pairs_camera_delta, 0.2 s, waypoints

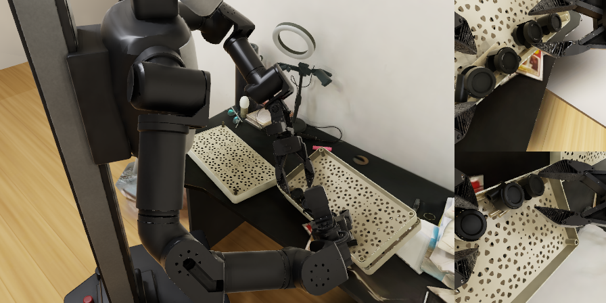R 286 180 1066, 24 -11 96, 90 -34 -26, 48. L 218 117 1171, 22 97 -7, -90 23 37, 58. Camera 886, 0 -79 -61

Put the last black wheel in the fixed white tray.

R: grip=+1 | L: position x=+0 y=+0 z=+0 rotation rx=+0.1 ry=+0.0 rz=+0.1 grip=+1
